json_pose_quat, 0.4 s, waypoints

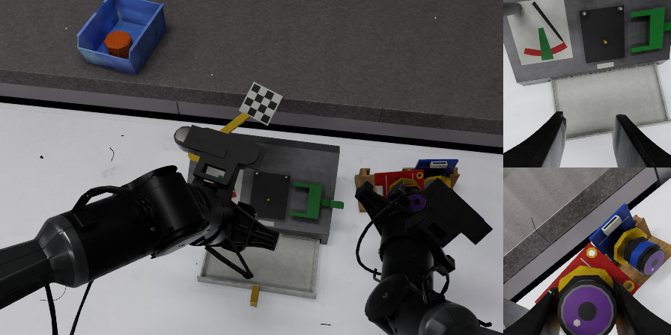R 451 -189 118, 91 -12 -40, -32 -81 -49, 34. L 351 44 166, 51 -11 -85, -20 -98 1, 33. Camera 18 -46 758, 57 10 -81, 18 -98 0
{"right": {"position": [0.451, -0.189, 0.118], "rotation": [0.116, -0.787, 0.283, -0.536], "gripper": 0.034}, "left": {"position": [0.351, 0.044, 0.166], "rotation": [0.032, 0.958, -0.097, 0.268], "gripper": 0.033}}

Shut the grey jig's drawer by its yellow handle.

{"right": {"position": [0.456, -0.190, 0.116], "rotation": [0.268, -0.669, 0.492, -0.488], "gripper": 0.000}, "left": {"position": [0.316, 0.012, 0.106], "rotation": [0.022, 0.978, -0.031, 0.207], "gripper": 0.034}}
